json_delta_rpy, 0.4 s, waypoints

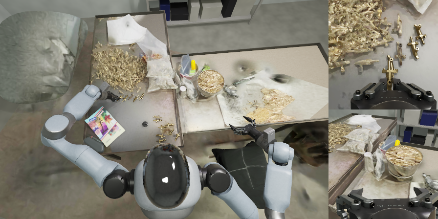R 305 -441 260, 75 33 -58, 41 -91 1, 103. L 597 337 60, 29 -31 -90, -74 -67 0, 13. Camera 17 -1 1219, 37 -1 -93, -5 -100 -1

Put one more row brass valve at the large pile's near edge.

{"left": {"position": {"x": 10.9, "y": 23.1, "z": -37.8}, "rotation": {"roll": 0.4, "pitch": -0.3, "yaw": 2.5}, "grip": 0.00}}
